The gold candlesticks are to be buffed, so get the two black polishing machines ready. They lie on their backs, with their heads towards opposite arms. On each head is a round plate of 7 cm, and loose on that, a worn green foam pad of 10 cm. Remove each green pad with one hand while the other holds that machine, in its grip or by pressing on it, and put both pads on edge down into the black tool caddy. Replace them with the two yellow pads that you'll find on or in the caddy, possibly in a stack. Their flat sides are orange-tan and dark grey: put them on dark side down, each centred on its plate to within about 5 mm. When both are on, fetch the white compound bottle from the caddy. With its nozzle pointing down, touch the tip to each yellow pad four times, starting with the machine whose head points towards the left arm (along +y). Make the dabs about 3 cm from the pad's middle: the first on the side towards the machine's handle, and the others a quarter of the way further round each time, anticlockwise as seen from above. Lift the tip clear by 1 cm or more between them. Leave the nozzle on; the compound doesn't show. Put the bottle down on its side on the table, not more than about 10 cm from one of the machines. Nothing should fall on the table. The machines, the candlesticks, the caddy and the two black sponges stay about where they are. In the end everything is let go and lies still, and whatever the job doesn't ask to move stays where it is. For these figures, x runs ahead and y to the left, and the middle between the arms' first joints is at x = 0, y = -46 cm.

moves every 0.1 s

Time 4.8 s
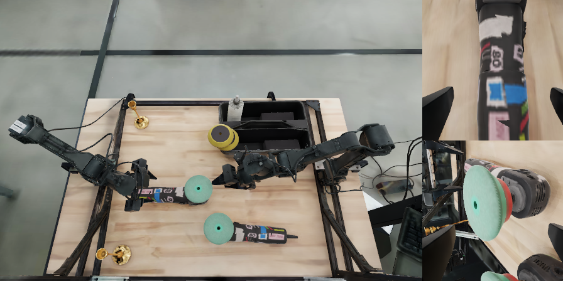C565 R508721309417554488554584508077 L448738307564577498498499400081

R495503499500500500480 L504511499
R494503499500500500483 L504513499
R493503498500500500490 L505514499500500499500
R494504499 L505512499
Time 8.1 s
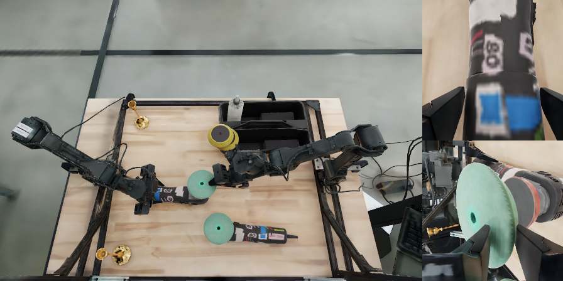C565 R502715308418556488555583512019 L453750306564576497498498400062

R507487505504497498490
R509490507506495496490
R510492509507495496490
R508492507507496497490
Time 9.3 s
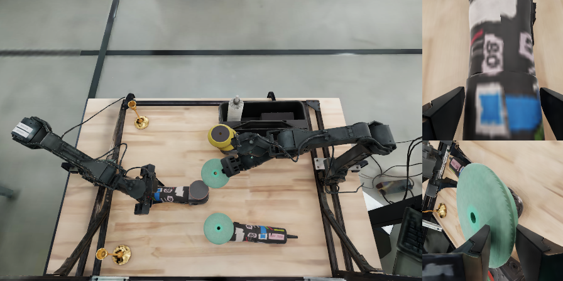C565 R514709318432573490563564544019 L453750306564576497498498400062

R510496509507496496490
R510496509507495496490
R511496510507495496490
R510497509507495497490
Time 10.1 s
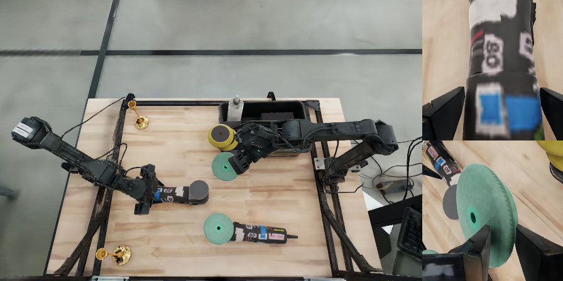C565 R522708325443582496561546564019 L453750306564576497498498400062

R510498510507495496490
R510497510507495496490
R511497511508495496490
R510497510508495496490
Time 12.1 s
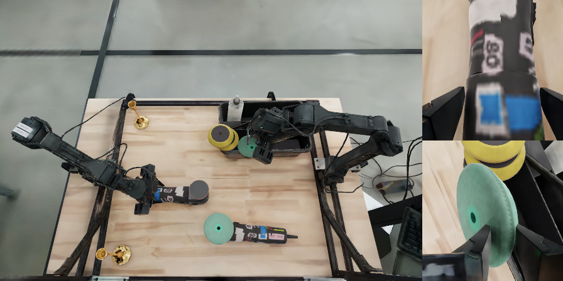C565 R543705346467592523537490592019 L453750306564576497498498400062

R510499510507495496490
R510499511508495496490
R510499512508495496490
R509499511507495496490
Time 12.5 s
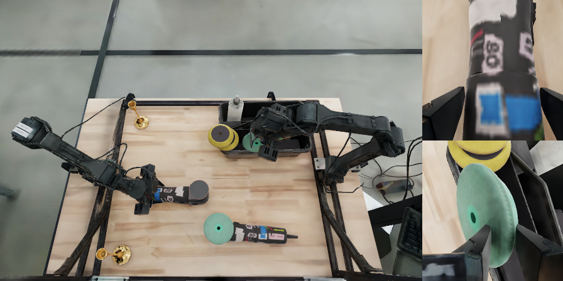C565 R547705350471591530529479593018 L453750306564576497498498400062

R509499511507496496490
R508499510507496496490
R507500509506496496490
R506499508505497497490
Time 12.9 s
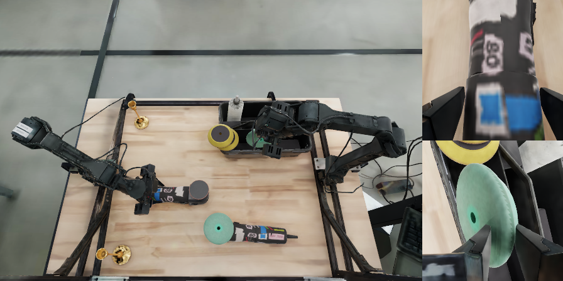C565 R550705353474590536523470593018 L453750306564576497498498400062

R506499508505497498490
R504499507504498499490
R503500506503498498490
R503500505503498498490
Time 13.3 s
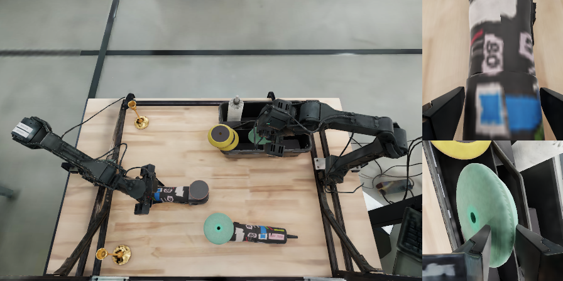C565 R552705356476589539518464592018 L453750306564576497498498400062

R503500506504498498490
R503500506503498499490
R502499505503498499490
R502500505503498499490
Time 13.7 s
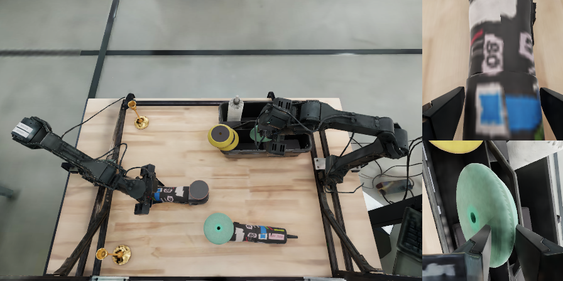C565 R553705358476588542515460591018 L453750306564576497498498400062

R502500505503498499490
R502500505502498499490
R501499505503498499490
R502499504
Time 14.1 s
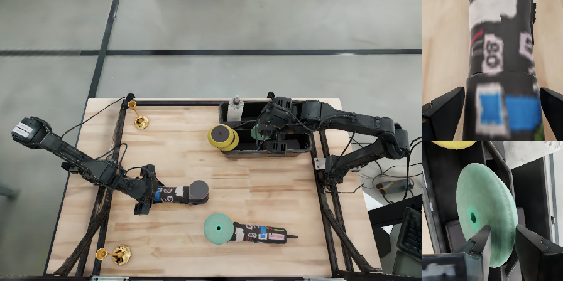C565 R554706360477587544511457590018 L453750306564576497498498400062

R502500504502499499490
R501500504502498499490
R501500505503498498490
R501500505503499498490
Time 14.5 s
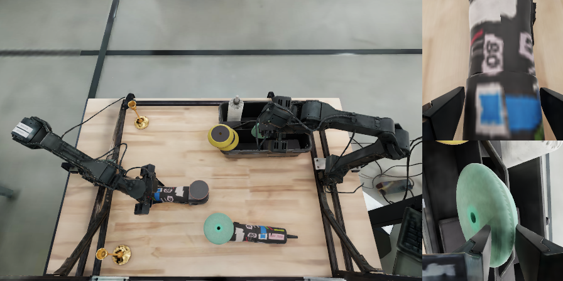C565 R555706361478586546508454589018 L453750306564576497498498400062

R500500503
hold
hold
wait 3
R497505501 L500501500500500500505
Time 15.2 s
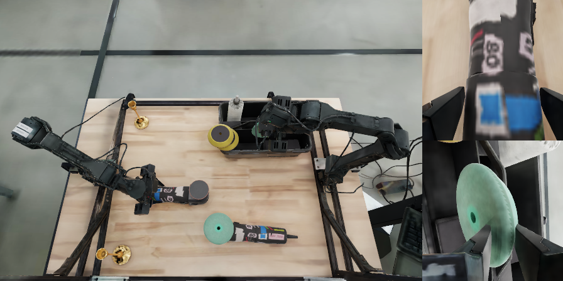C565 R555706362478585547508453588018 L453750306564576497498498400062

R494510500 L500501500
R494514500501500500490 L499501500500500500514
R494514500 L500500500500500500513
R493513501502500500490 L500500500500500500510
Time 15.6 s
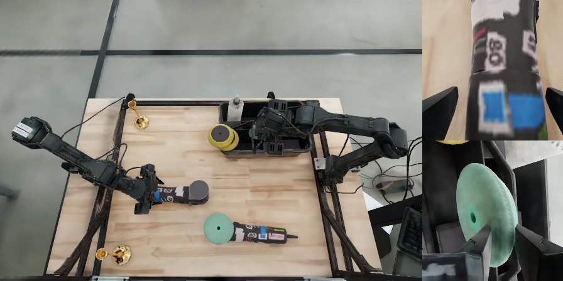C565 R552711362478585548508452587018 L453751307564576498498499400074

R493513501
R494513500501501501490
R496509500
R496509501 L499498500500500500506
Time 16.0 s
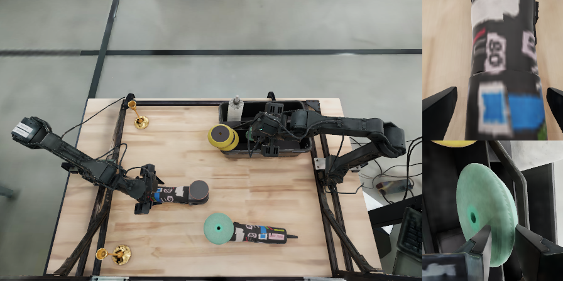C565 R550716362478584549509451587018 L453750307565576498498499400076

R495512501 L498496500500500500506
R495515501501500499490 L498495500
R495514501 L499494500
R495514500 L499494500
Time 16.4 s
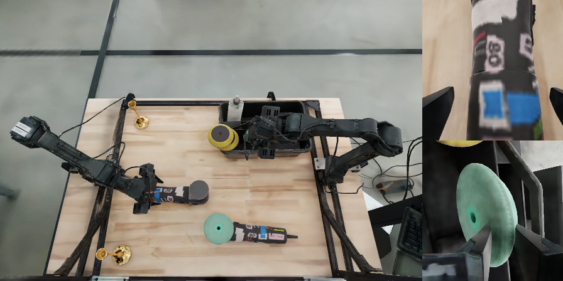C565 R548721362479584550508450586018 L452748307565576498498499400080

R495513501 L498491499
R496511501 L497487499
R497511501 L496485499
R497511501 L496485499500500499500
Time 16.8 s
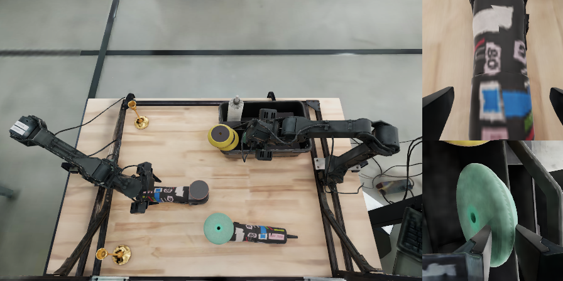C565 R547726363479584550509450586018 L451744306565576498498499400080

R497511501501500501490 L496485500
R498508502 L498489500
R498508501 L502490496500499497500
R497508502 L505489493500499495500
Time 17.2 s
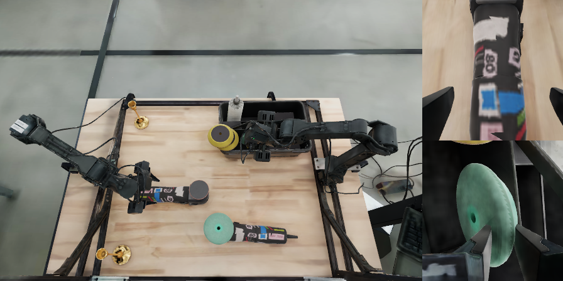C565 R546730363478583551509450586018 L451739305567575498498499400080

R498509502 L506487492500499495500
R498509502 L506487493500499496500
R498509501 L506487492500498495500
R498507501 L504491494500499496500
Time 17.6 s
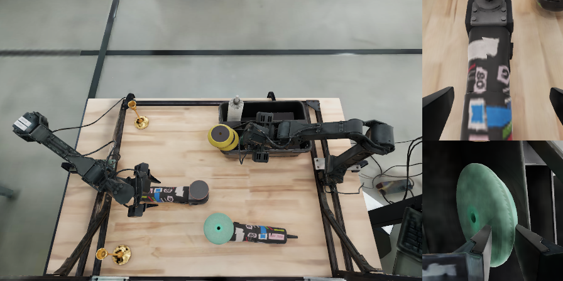C565 R545733364478583551509450586017 L453735302571570500500500400080

R498505501 L506494493500499496500
R498504501 L509496492500499496500
R499504501 L511495490500499495500
R499504501 L511495490500499494500
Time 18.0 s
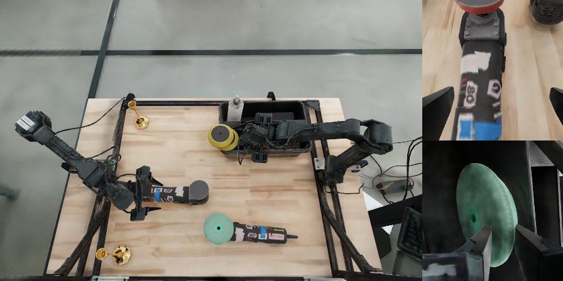C565 R544735364478583551510450586017 L456733299575566501501500400080

R499504500 L511495490500498494500
R499503500 L511495490500498495500
R499503501 L510496491500499495500
R499502501 L510497491500499495500
